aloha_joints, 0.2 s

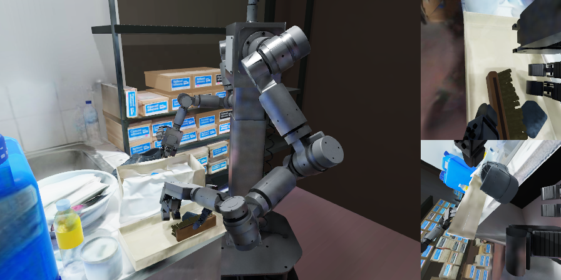R joints -98 105 -107 100 165 73 100, 399 -155 44, 22 98 0, 14 -3 99, 113, tips -60 -33 151, -97 -161 147, -73 -182 144, -6 -90 64. L joints -58 -63 -132 83 -114 -95 -55, 268 455 50, -1 18 -98, 83 -55 -11, 68, tips -58 73 135, -70 147 128, -49 176 130, -11 105 32. Torso joints 123. Base. Camera 222 1184 581, -5 -94 -34, -100 5 0
[-1.006, -1.093, -2.299, 1.454, -1.992, -1.651, -0.960, 0.53, -0.058, 0.073, 0.135, -0.070, 0.147, 0.128, -0.049, 0.176, 0.130, -0.011, 0.105, 0.032, -1.719, 1.837, -1.876, 1.749, 2.874, 1.268, 1.750, 0.91, -0.060, -0.033, 0.151, -0.097, -0.161, 0.147, -0.073, -0.182, 0.144, -0.006, -0.090, 0.064, 0.123, 0.000, 0.000, 0.000]

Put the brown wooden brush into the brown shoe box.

[-1.018, -1.105, -2.284, 1.470, -1.979, -1.637, -0.970, 0.53, -0.058, 0.074, 0.135, -0.070, 0.147, 0.128, -0.049, 0.176, 0.130, -0.011, 0.105, 0.032, -1.719, 1.837, -1.876, 1.749, 2.874, 1.268, 1.750, 0.91, -0.060, -0.034, 0.151, -0.097, -0.162, 0.147, -0.073, -0.182, 0.144, -0.006, -0.090, 0.064, 0.123, 0.000, 0.000, 0.000]
